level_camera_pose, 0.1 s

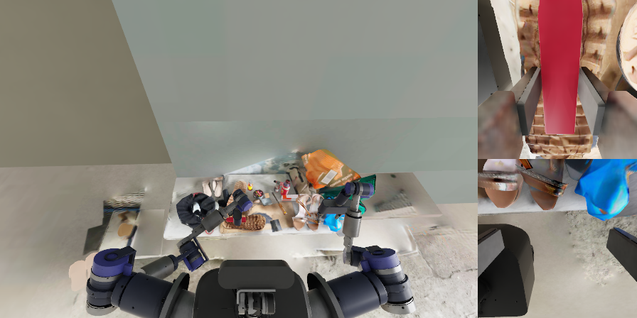R 521 1128 523, 1 100 0, 100 -1 -1, 90. L 4 1254 565, 0 100 0, 0 0 100, 28. Camera 1339, 1 76 65, 100 -1 0
R630782381501600500600499499090 L501814391500600500500500600028

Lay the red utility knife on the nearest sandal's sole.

L504818392501600500501500600000
